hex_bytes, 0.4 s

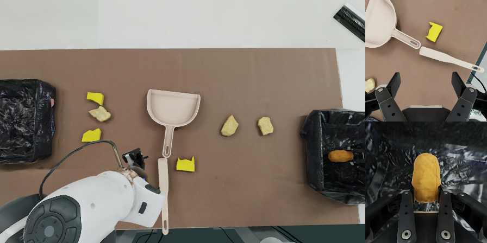R 684 805 -18, -47 88 -4, -8 0 100, 37. L -76 582 -62, 19 98 7, 36 0 -93, 87. Camera 866, 3 99 15, 100 -3 0

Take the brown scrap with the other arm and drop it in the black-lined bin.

80C7FE7FC7F78067F8069800800800800800800000
